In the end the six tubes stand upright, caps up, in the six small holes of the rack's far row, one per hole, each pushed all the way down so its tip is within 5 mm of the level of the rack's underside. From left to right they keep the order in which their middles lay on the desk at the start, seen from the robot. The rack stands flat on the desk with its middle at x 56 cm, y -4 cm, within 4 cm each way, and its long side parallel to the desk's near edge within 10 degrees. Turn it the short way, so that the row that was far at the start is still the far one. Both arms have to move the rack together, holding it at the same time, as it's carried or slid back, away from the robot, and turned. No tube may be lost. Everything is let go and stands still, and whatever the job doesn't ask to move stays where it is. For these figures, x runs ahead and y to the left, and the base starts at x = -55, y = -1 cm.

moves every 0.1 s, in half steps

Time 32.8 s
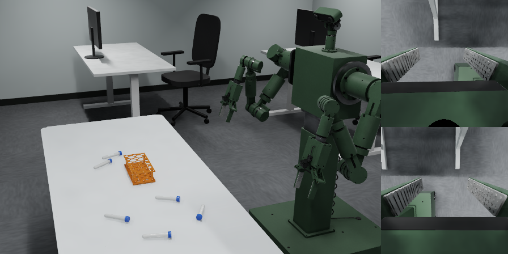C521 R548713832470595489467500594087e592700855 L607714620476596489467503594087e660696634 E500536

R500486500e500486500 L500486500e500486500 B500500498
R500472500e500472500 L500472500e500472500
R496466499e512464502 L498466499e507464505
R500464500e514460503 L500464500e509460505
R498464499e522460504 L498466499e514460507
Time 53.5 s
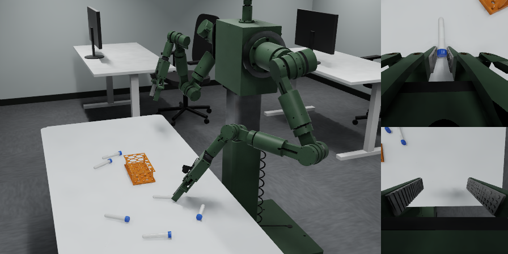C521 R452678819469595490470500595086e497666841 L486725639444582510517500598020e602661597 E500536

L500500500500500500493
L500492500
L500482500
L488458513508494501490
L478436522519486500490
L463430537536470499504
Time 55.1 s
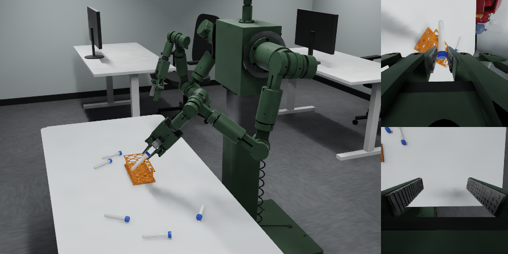C521 R452678819469595490470500595086e496666841 L454692673450571550428434522020e563668630 E500536

L444472564551466459490
L444472564549466457504
L446476565547468452500
L448480565544470449490
L448482563542472448490
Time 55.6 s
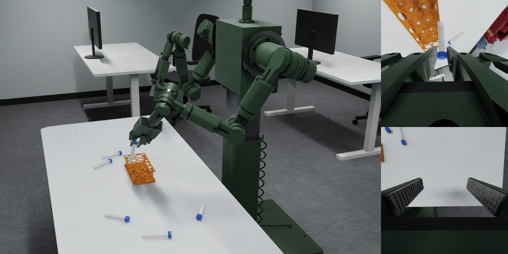C521 R452678819469595490470500595086e496666841 L440688691463565567407474473020e543657643 E500535

L458490554534476454490
L466496546525482462504
L479500533513490479500
L488502519504498495490
L497504510
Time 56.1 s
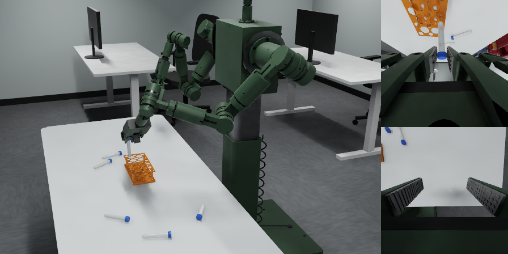C521 R452678819469595490470500595086e497666841 L434688699469562573408500461020e533648647 E500535

hold
L500498500500500500504
hold
L501506498497500503490
L504514495494500506490
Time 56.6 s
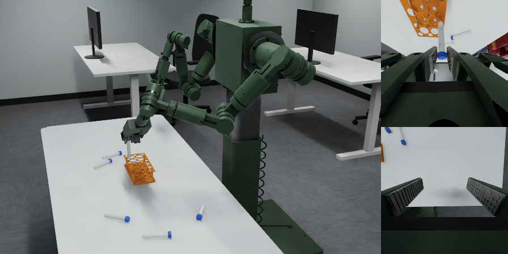C521 R452678819469595490470500595086e497666841 L434688700469562572408499461020e534649647 E500535

L504514495
L503510497498500499504
L501512498
L500518500500500500490
L500522500
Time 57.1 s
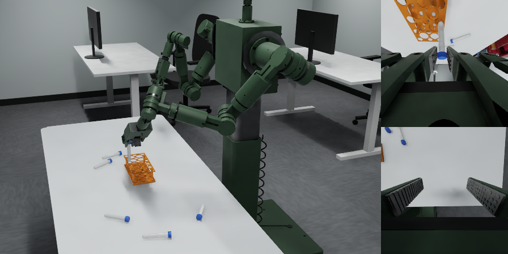C521 R452678819469595490470500595086e497666841 L434693699468563571408496461020e535651647 E500535

L500524500500500500504
L502530501
L502536501
L501536498500500500490
L501532498
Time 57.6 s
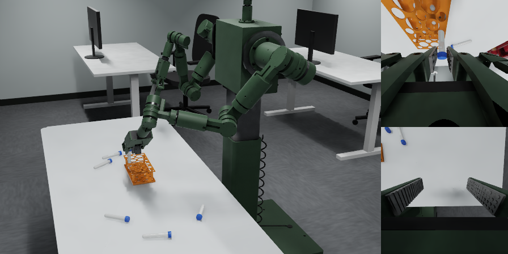C521 R452678819469595490470500595086e497666841 L434701699468563571408496461020e537652647 E500535

L502524501500500500504
L502516501
L500510500
L500508500
hold
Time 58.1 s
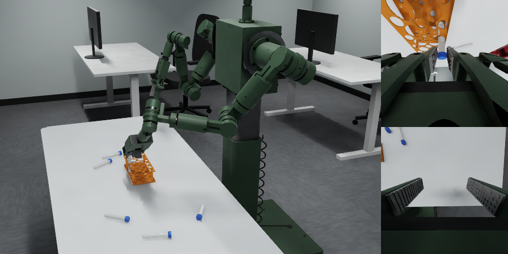C521 R452678819469595490470500595086e497666841 L434705699468563571408496461020e537652646 E500535

L501500498500500500490
hold
L500498500500500500504
hold
L500500500500500500519
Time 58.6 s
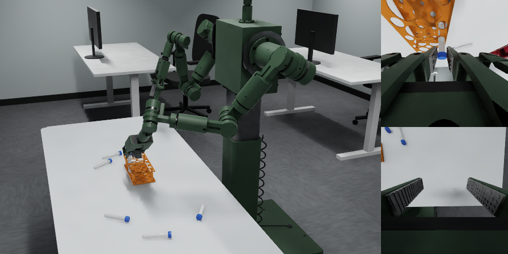C521 R452678819469595490470500595086e497666841 L434705699468563571408496461021e537652646 E500535

L500500500500500500519
L500498500500500500516
L500498500500500500505
hold
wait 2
L502494492
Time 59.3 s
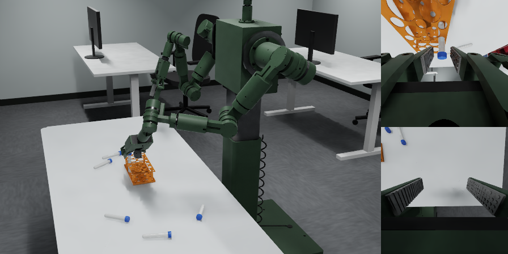C521 R452678819469595490470500595086e497666841 L434705699468563571408496461036e537653646 E500535

L504490487
L509482457495504509500
L514476429491510516500
L516484411477520533500
L514488397467528546500
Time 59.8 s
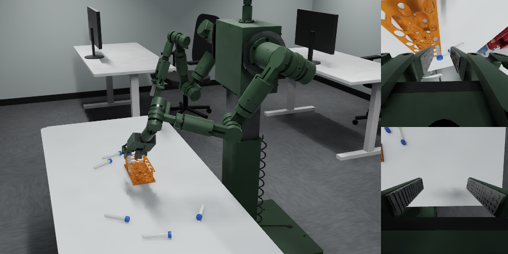C521 R452678819469595490470500596086e497666841 L437701685464564568407479471036e541656639 E500535

L514496395464532547500
L512500395462534549500
L512502397458536546500
L512504397457536543500
L510506396455538542500
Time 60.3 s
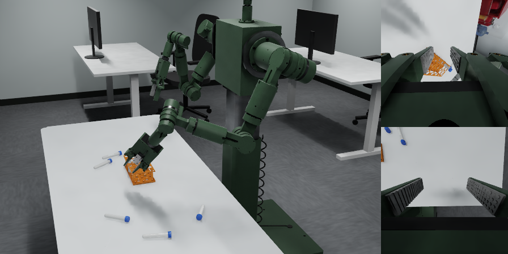C521 R452678819469595490470500596086e497666841 L440700654454570555428435523036e551659621 E500536

L512508397454540540500
L511508399453540537500
L508512400451542535500
L508514402450544532500
L508514402449544530500
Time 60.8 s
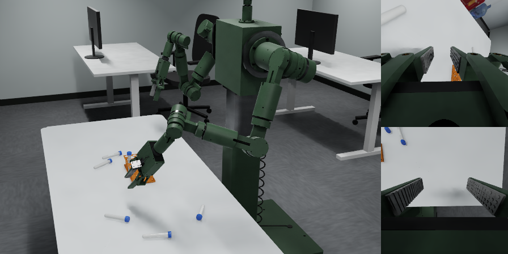C521 R452678819469595490470500596086e497666841 L442703628448575541473440575037e559656604 E500536

L509516404447546527500
L509518404446548525500
L510522409447548521500
L508526414446550519500
L506526433453544515500
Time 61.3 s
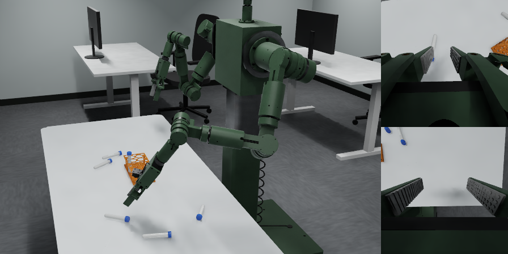C521 R452678819469595490470500596086e497666841 L444709604447581526524485596037e564650592 E500536

L505526449461536511500
L503520471477522505500
L501514490493508502500
L499506497
hold
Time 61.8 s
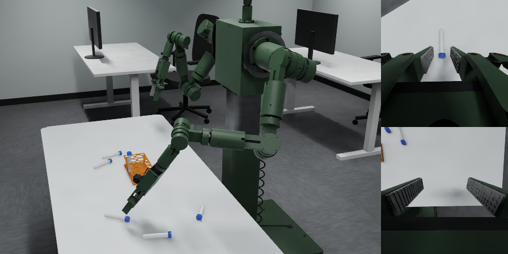C521 R452678819469595490470500596086e497666841 L444713599447582522537500593037e565648590 E500536

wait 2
L500502500
L497506501
L492522504498498499500
L488538505
L492542506
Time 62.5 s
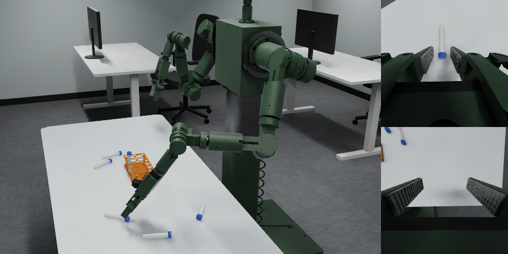C521 R452678819469595490470500596086e497666841 L443719599447582521536500593037e564650592 E500536

L495540503500498500500
L499528502
L501514503
L500504500
hold
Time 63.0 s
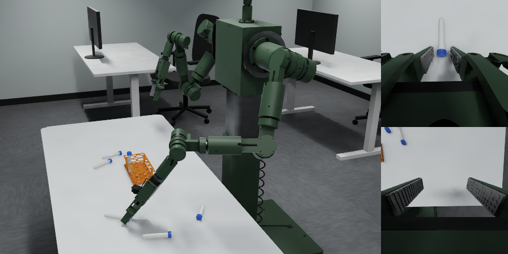C521 R452678819469595490470500596086e497666841 L443724600446582520535500594037e564651593 E500536

hold
hold
L500500500500500500476
L500500500500500500476
L500500500500500500482
L500500500500500500494
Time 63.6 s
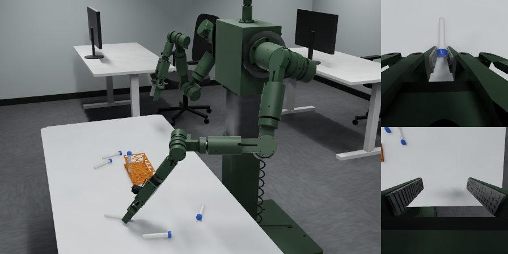C521 R452678819469595490470500596086e497666841 L443725600446582520535500594020e564651593 E500536

L500498500500500500494
L500498500500500500494
L499492502
L499484502
L499460516509492499490
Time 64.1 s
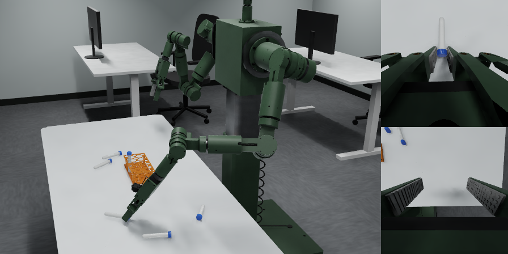C521 R452678819469595490470500596086e497666841 L443722601447582521534499594020e564651594 E500536

L499440531516484497490
L497436549530472493504
L496436566543460489500
L496442574547458485500
L494450578547458483490
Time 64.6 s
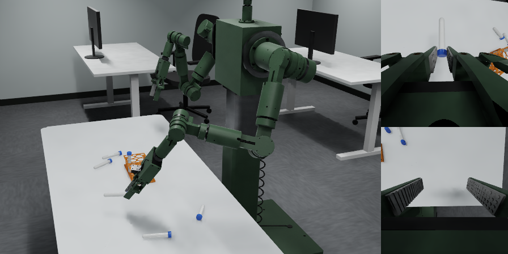C521 R452678819469595490470500596086e497666841 L442706617447579531501464593020e561653598 E500536

L493456582548458482490
L495458582546458479504
L495460582547458477500
L494464584548460475500
L496468585547462471500
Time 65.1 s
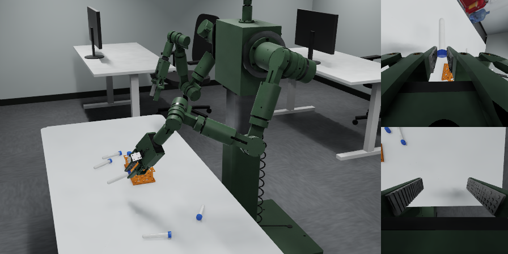C521 R452678819469595490470500596086e497666841 L441696639449574545456433560020e555657610 E500536

L494468584546462468500
L494470584546462466500
L494472586545464464500
L494474586544464461500
L494476584542464459500
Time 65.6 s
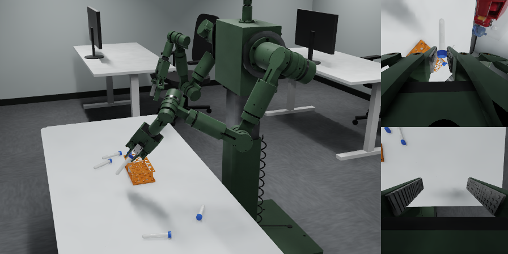C521 R452678819469595490470500596086e497666841 L440690662456568558420441508020e547657624 E500536

L494480584541466456500
L492480586542468454490
L490484585538468451504
L491488583537470451500
L490492570530476459500
